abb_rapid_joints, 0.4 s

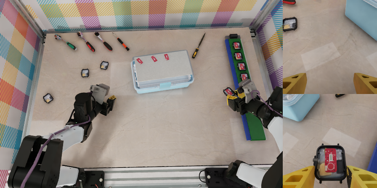R joints -26 80 37 -13 -44 -45, 321 -342 95, 67 43 -60, 53 -85 -2, 37. L joints -10 89 23 33 14 8, 354 203 53, 75 -38 -54, -44 -90 1, 55. Camera 28 38 902, 36 1 -93, -2 -100 -2
T_ROB_R: MoveAbsJ [-26.3,80.0,37.2,-13.2,-44.1,-44.6], vmax, fine, tool0;
T_ROB_R: g_MoveTo 36.6;
T_ROB_L: MoveAbsJ [-9.8,89.3,23.2,32.9,13.7,8.5], vmax, fine, tool0;
T_ROB_L: g_MoveTo 55.3;

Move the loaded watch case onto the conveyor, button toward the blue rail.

T_ROB_R: MoveAbsJ [-31.0,87.2,35.5,11.2,-26.5,-20.8], vmax, fine, tool0;
T_ROB_R: g_MoveTo 0.0;
T_ROB_L: MoveAbsJ [-2.1,106.7,36.7,43.6,-3.2,-2.2], vmax, fine, tool0;
T_ROB_L: g_MoveTo 56.6;
